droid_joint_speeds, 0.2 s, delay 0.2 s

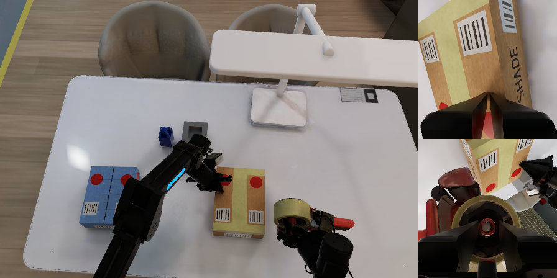R joints -10 81 10 33 -22 21, 300 -238 217, 77 25 -59, 12 85 52, 23. L joints -23 164 131 -50 36 -8, 439 -48 90, -18 -55 -81, 23 78 -58, 0. Camera 67 -26 1104, 49 2 -87, 3 -100 -1

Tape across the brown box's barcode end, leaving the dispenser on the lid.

[-0.04, -0.09, 0.03, -0.13, -0.05, -0.04, 1.00, 0.01, -0.08, -0.07, 0.00, 0.03, 0.01, 1.00]
